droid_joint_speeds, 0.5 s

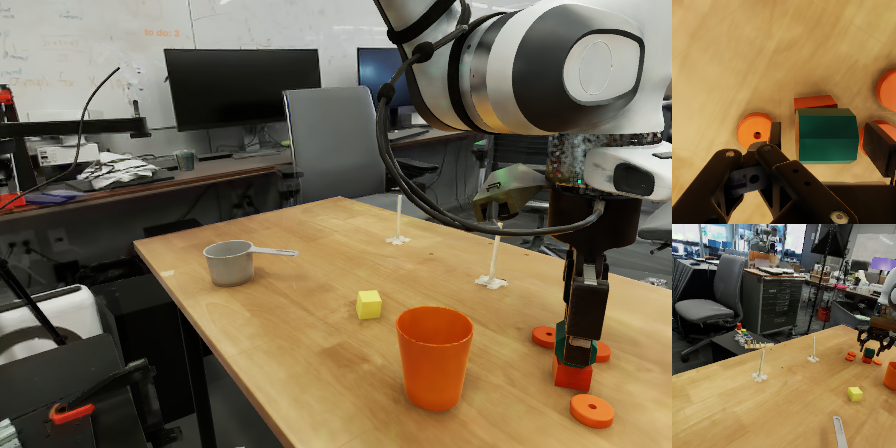R joints -18 32 4 -111 -4 143 48, 606 -153 50, 0 0 -100, 86 51 0, 64. Camera 194 -352 313, 50 81 -30, 84 -54 -5

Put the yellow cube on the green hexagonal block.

[0.02, -0.27, 0.05, -0.12, 0.01, -0.16, -0.05, 0.28]
